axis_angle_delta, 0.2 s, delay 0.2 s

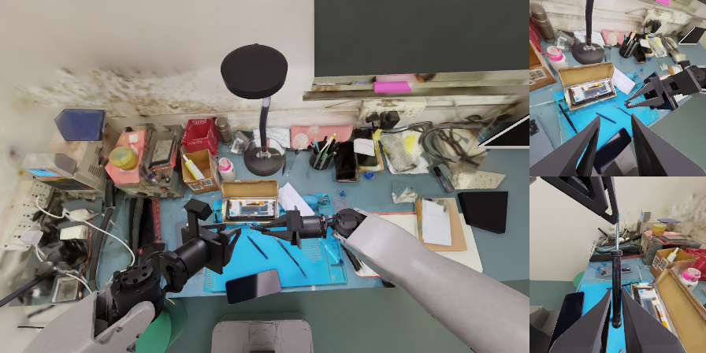R 516 -44 198, 0 98 -21, 100 0 0, 14. L 503 37 284, 55 -50 -67, -37 -86 34, 43. Base. Head 0 63. Camera 415 -54 774, 41 1 -91, -2 -100 -3

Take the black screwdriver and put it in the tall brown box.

right rotation: -0.46 0.32 0.83 0.1; gripper: 0.0
left position: -1.5 -1.6 0.2; rotation: -0.35 0.15 -0.92 3.3; gripper: 4.5
base: 0.0 0.0 0.0
head: 0.0 0.2
